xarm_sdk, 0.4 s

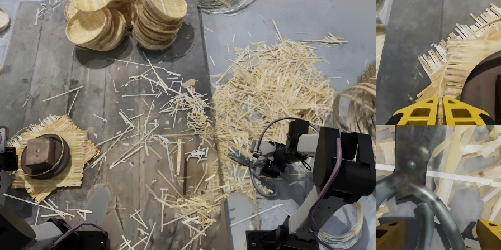R 283 -308 14, 14 33 -93, 95 -31 3, 61. L 261 537 169, 61 26 -75, 16 -97 -21, 2. Camera -29 -39 984, 43 1 -90, 1 -100 -1
right.set_servo_cartesian([282.6, -307.7, 13.9, 178.2, -21.0, 72.8])
right.set_gripper_position(555)
left.set_servo_cartesian([261.5, 536.7, 169.5, -164.5, -39.1, -0.7])
left.set_gripper_position(17)

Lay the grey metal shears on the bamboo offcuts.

right.set_servo_cartesian([281.8, -304.9, 12.9, 178.6, -20.7, 72.9])
right.set_gripper_position(563)
left.set_servo_cartesian([253.8, 528.9, 153.0, -166.3, -37.5, 0.4])
left.set_gripper_position(0)
